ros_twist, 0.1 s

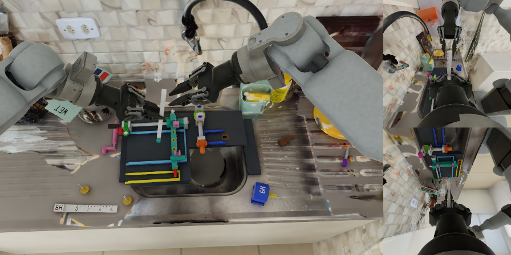R 518 -34 379, 3 80 -60, -100 3 -1, 25. L 517 -2 311, 0 -79 -62, -100 0 0, 14. Camera 126 -62 952, 48 -2 -88, -4 -100 0

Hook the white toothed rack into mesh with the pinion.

right_twist: {linear: {x: 0.009, y: 0.031, z: -0.016}, angular: {x: 0.00, y: 0.00, z: 0.00}}
right_gripper: {position: 0.025}
left_twist: {linear: {x: 0.000, y: 0.000, z: 0.000}, angular: {x: 0.00, y: 0.00, z: 0.00}}
left_gripper: {position: 0.000}
